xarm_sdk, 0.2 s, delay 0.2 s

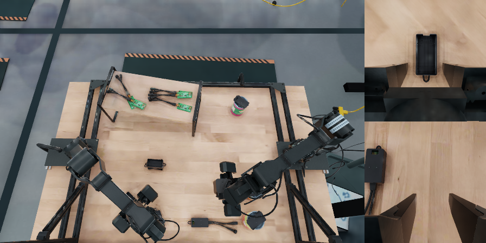R -163 -114 107, -1 49 -87, 100 4 1, 33. L -206 221 19, 27 30 -91, 75 -66 0, 57. Camera -301 31 1027, 42 0 -91, 1 -100 1
right.set_servo_cartesian([-163.3, -113.9, 107.1, 179.1, -29.3, 92.8])
right.set_gripper_position(356)
left.set_servo_cartesian([-205.9, 220.7, 18.9, -180.0, -23.8, 48.3])
left.set_gripper_position(607)

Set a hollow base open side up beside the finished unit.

right.set_servo_cartesian([-163.2, -114.1, 106.8, 179.1, -29.3, 92.8])
right.set_gripper_position(339)
left.set_servo_cartesian([-205.7, 221.0, 11.8, -180.1, -23.8, 48.4])
left.set_gripper_position(591)
